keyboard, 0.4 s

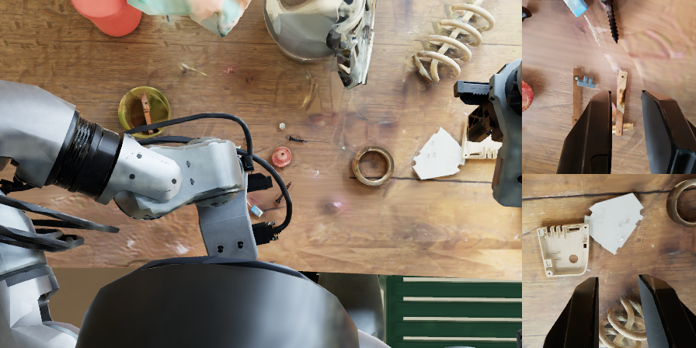R 215 563 65, -1 98 -19, -100 0 9, 19. L -49 665 20, 0 100 -2, -98 -1 -21, 15. Camera 705, -1 100 4, 100 1 0

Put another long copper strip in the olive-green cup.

R> x1 L> a1 f11
